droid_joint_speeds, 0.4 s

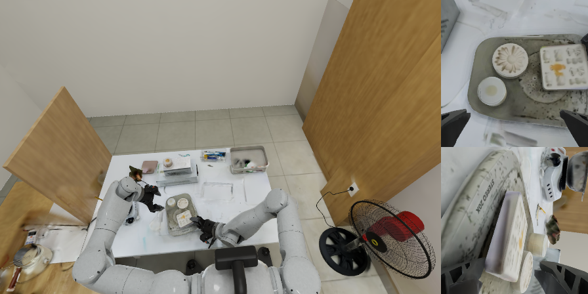R joints -4 -80 -47 -106 15 31 -33, 362 178 57, 47 80 -38, 19 32 93, 46. L joints -1 -15 4 -81 -32 19 -75, 442 345 162, 14 -45 -88, -95 -30 0, 77. Camera -76 45 1201, 64 -4 -76, -8 -100 -1

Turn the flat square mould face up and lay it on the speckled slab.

[0.28, 0.27, -0.04, -0.48, -0.01, 0.10, 0.00, 0.31, 0.00, 0.00, 0.00, 0.00, 0.00, 0.00, 0.00, 0.00]
